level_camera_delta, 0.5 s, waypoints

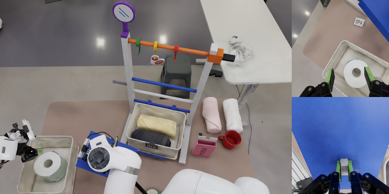R -171 1016 328, -7 95 31, 34 -27 90, 17. L -462 892 350, 32 85 41, 59 16 -79, 65. Camera 1233, 0 84 55, 100 0 0

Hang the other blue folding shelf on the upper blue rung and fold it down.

R521451533520524511483 L485547480491526513499
